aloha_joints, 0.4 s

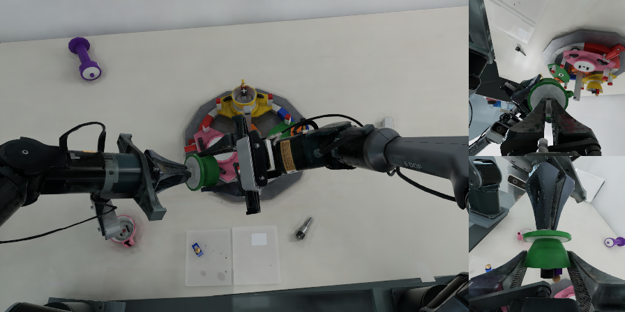R joints 33 105 -46 -75 -54 22, 232 57 162, 0 94 -33, 95 10 28, 55. L joints -6 74 -36 -64 50 -95, 216 99 193, 21 -74 -64, 87 44 -23, 9. Camera 2 0 695, 43 2 -90, -4 -100 -4
[-0.112, 1.297, -0.632, -1.123, 0.881, -1.666, 0.09, 0.579, 1.827, -0.809, -1.314, -0.941, 0.379, 0.55]

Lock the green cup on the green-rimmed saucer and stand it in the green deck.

[-0.141, 1.274, -0.618, -1.127, 0.828, -1.383, 0.00, 0.574, 1.831, -0.818, -1.333, -0.952, 0.399, 0.14]
